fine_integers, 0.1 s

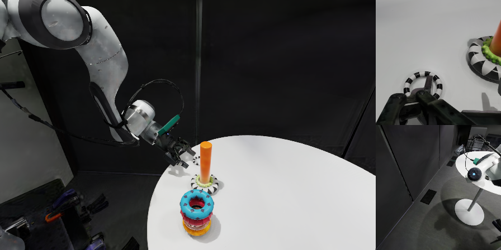R 618 -54 44, 36 -79 -50, -91 -41 0, 84. Camera 186 -484 542, 61 63 -47, 72 -70 -1
61840,-5435,4443,19620,-12582,11301,8406

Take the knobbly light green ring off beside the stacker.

57495,-8268,6856,19642,-12593,11262,8393
